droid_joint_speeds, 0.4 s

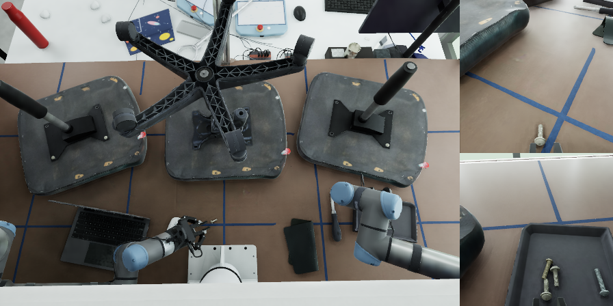R joints 22 -98 116 -112 93 -197, 250 -621 45, -9 -74 -67, -99 12 -1, 21. L joints 2 -104 -95 -162 -66 -19, 195 70 36, 34 -66 -67, -89 -46 0, 21. Camera 124 -29 1131, 32 0 -95, -2 -100 0

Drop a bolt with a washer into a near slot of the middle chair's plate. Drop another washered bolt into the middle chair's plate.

[0.00, -0.04, -0.08, 0.12, 0.01, 0.01, 0.76, -0.06, -0.10, 0.13, -0.05, -0.09, 0.03, 0.76]
